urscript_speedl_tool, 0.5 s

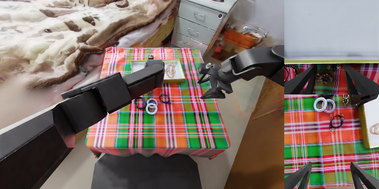R 241 426 273, -43 90 4, 8 -1 100, 71. L 44 543 384, -3 98 22, 100 1 6, 49. Base. Camera 568, 0 86 50, 100 0 0

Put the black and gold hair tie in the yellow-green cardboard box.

speedl(in_tool([0.000, 0.000, 0.000, 0.00, 0.00, 0.00]), a=5) # right
rq_move(72) # right
speedl(in_tool([0.000, 0.001, 0.020, 0.00, 0.00, 0.00]), a=5) # left
rq_move(130) # left
set_base([0.000, 0.000, 0.000])
